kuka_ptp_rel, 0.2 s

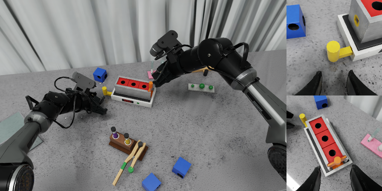R joints 17 107 -107 19 57 -30, 453 -64 181, 50 45 -74, 68 -74 1, 33. L joints -8 109 -75 -55 30 73, 488 155 38, 61 -48 -63, -63 -78 -2, 30. Camera 8 50 657, 60 -8 -80, -14 -99 0

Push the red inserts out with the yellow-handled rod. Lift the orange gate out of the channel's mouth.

R: GRIP(31.9)
L: PTP_REL {A1 0.14, A2 0.05, A3 0.15, A4 -0.75, A5 0.08, A6 0.71}
L: GRIP(30.4)
